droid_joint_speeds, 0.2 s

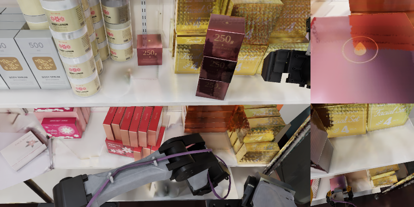R joints -27 45 65 -59 -13 -11, 217 -291 195, 77 -14 -62, -18 -98 0, 92. L joints -67 185 101 33 -60 -45, 315 -158 -359, 92 4 -39, 4 -100 -1, 93. Camera -152 23 498, 67 -1 -74, -2 -100 0

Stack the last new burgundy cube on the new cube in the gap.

[0.00, 0.00, 0.00, 0.00, 0.00, 0.00, 0.00, 0.00, 0.01, 0.00, -0.01, 0.00, -0.01, 0.26]
